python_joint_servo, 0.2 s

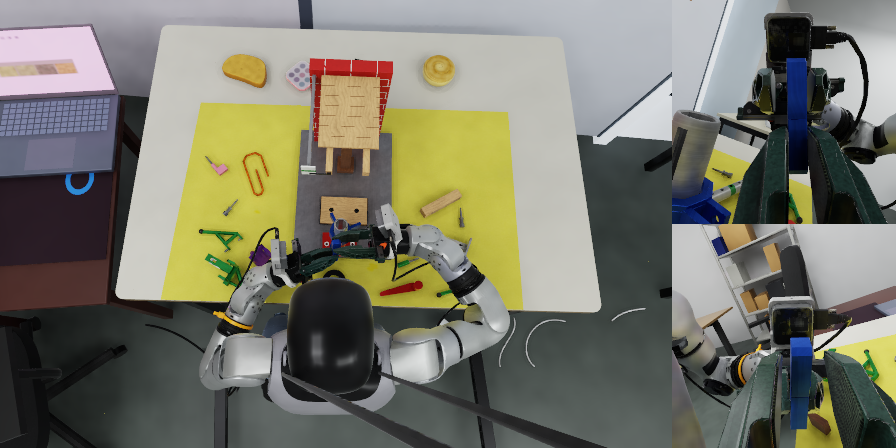R joints -31 -60 18 -23 83 25 48, 206 -14 211, -6 99 9, 94 9 -32, 23. L joints -1 27 -15 -31 -55 10 -45, 193 -3 183, 24 -88 41, -94 -11 31, 10. Camera -5 0 1024, 30 -1 -96, 0 -100 1
right.servo_j([-0.537, -1.054, 0.316, -0.400, 1.440, 0.438, 0.841])
right.gripper.move(0.023)
left.servo_j([-0.025, 0.477, -0.256, -0.537, -0.954, 0.173, -0.791])
left.gripper.move(0.010)

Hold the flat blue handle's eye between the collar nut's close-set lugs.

right.servo_j([-0.565, -1.029, 0.343, -0.415, 1.438, 0.455, 0.807])
left.gripper.move(0.000)
